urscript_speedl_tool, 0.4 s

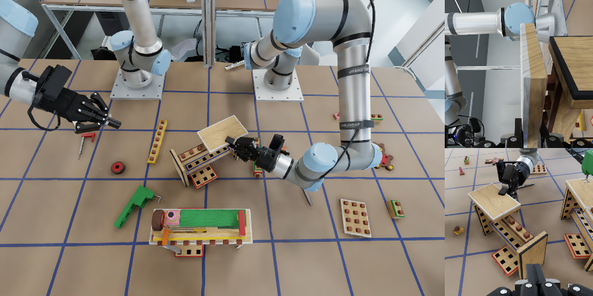R -282 492 354, 79 61 -6, -10 3 -99, 2. L 50 623 384, -89 0 46, 0 100 1, 17. Camera 809, 4 87 50, 100 -4 0

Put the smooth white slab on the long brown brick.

speedl(in_tool([0.024, -0.015, 0.051, -0.05, -0.08, 0.04]), a=5) # right
rq_move(255) # right
speedl(in_tool([0.000, 0.000, 0.000, 0.00, 0.00, 0.00]), a=5) # left
rq_move(255) # left
